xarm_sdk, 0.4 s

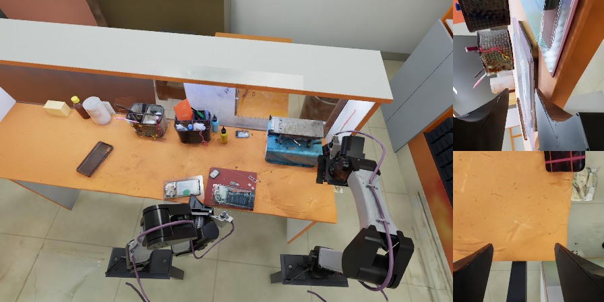R 287 -361 132, 40 -3 -91, -9 -100 0, 64. L 235 144 25, 97 0 -23, -23 1 -97, 28. Camera -81 -6 955, 51 2 -86, 4 -100 -1
right.set_servo_cartesian([286.9, -361.5, 132.3, -179.9, -23.9, -5.1])
right.set_gripper_position(630)
left.set_servo_cartesian([234.9, 143.6, 24.7, -103.2, 0.6, -89.9])
left.set_gripper_position(270)

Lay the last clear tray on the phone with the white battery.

right.set_servo_cartesian([286.9, -361.5, 132.4, -179.9, -23.9, -5.2])
right.set_gripper_position(625)
left.set_servo_cartesian([231.5, 143.8, 17.2, -103.7, 1.1, -91.0])
left.set_gripper_position(293)
